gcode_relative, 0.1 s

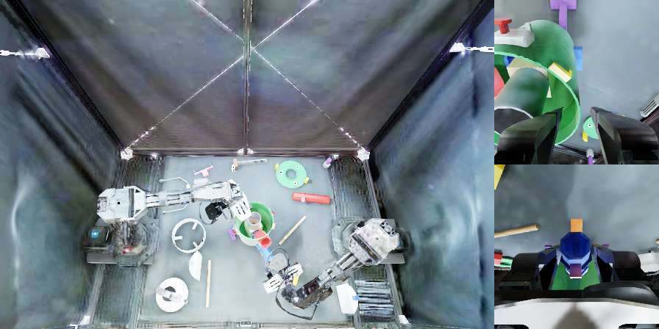R -100 -101 83, 62 32 -72, -46 89 1, 39. L 93 4 222, 12 -24 -96, 88 47 -1, 28. Camera -248 10 1228, 45 -1 -89, 0 -100 1

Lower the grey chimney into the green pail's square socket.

T1 G91 G1 X0.0 Y0.0 Z0.0 A0.0 B0.0 C0.0 S37.1
T2 G91 G1 X0.1 Y-0.4 Z-0.4 A0.0 B0.0 C0.0 S27.0
